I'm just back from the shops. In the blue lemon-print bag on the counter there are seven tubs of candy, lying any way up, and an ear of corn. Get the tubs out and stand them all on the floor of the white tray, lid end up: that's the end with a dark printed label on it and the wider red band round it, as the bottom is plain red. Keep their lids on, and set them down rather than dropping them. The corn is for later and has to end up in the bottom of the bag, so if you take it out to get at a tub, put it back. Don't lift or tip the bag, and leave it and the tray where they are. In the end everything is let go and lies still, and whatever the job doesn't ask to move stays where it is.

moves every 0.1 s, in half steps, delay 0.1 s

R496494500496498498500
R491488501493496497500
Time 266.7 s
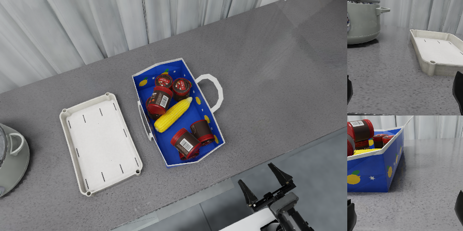C566 R557678286454512588589503546099 L427676230464508593593493537100

R481476505485492494500
R474458507481490494500
R458438513476486490500
R445430519470482488500
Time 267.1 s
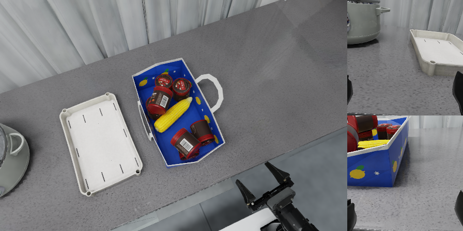C566 R554677287451524584587503549099 L427676230464508593593493537100

R429424525468480483500
R420420528465478479500
R414418532466478477488
R410418535467478476488
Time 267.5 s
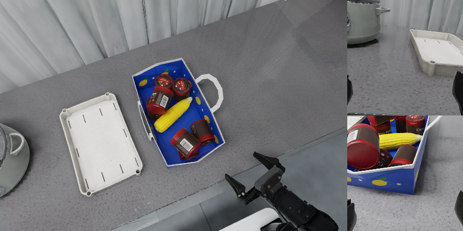C566 R542666290445545570580505559096 L427676230464508593593493537100

R408424534465482479495
R405430531464486483500
R407438531465492486500
R408446534465496486500
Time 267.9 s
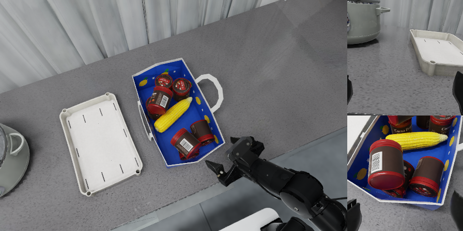C566 R525656298447566552575508566088 L427676230464508593593493537100

R422454533474496483500
R435460532483496478500
R456466523492496482500
R471466518497496486500
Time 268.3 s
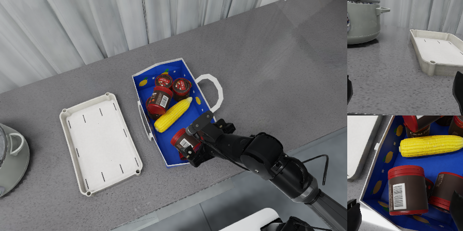C566 R509653305454580539573510567088 L427676230464508593593493537100

R488464508501498492500
R497462501
R509464495
R515464491
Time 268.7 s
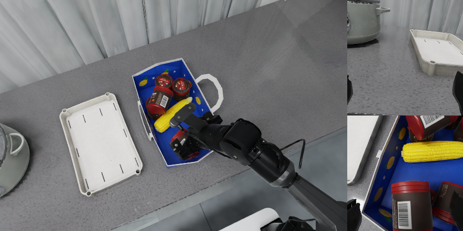C566 R504653308458583536572507569088 L427676230464508593593493537100

R517464490
R517462490
R519462490
R520462489
R517466490
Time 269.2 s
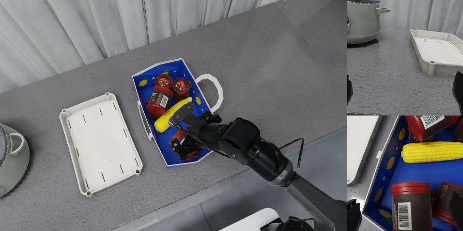C566 R504653308458584536572507569088 L427676230464508593593493537100

R511474494
R506486496
R503496499
hold
